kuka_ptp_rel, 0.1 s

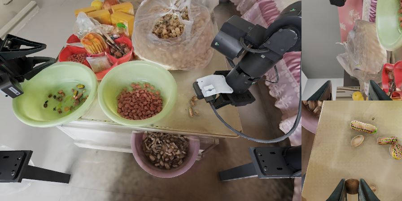R joints 46 83 51 -52 -10 -56, 153 -222 59, -6 18 -98, 98 21 -2, 16. L joints -6 73 13 59 71 91, 227 236 184, 23 -97 -1, -1 1 -100, 40. Camera -68 -20 437, 53 -2 -85, -2 -100 1

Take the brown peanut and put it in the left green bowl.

R: PTP_REL {A1 0.07, A2 0.00, A3 -0.13, A4 0.12, A5 0.01, A6 0.07}
R: GRIP(13.9)
L: GRIP(41.3)
